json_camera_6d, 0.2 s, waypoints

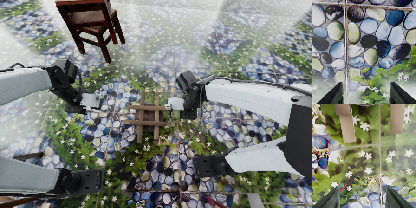R 139 45 596, -6 41 91, 11 -91 41, 50. L -331 19 569, -5 41 91, 3 91 -41, 49. Camera 724, 5 -41 -91
{"right": {"position": [0.139, 0.045, 0.596], "rotation": [-0.993, -0.122, -0.008, 0.108, -0.906, 0.409], "gripper": 0.050}, "left": {"position": [-0.331, 0.019, 0.569], "rotation": [0.998, -0.008, 0.063, 0.034, 0.911, -0.412], "gripper": 0.049}}

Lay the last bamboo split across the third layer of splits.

{"right": {"position": [0.179, 0.045, 0.586], "rotation": [-0.998, -0.054, -0.029, 0.037, -0.908, 0.417], "gripper": 0.050}, "left": {"position": [-0.331, 0.019, 0.569], "rotation": [0.998, -0.009, 0.063, 0.035, 0.910, -0.413], "gripper": 0.050}}
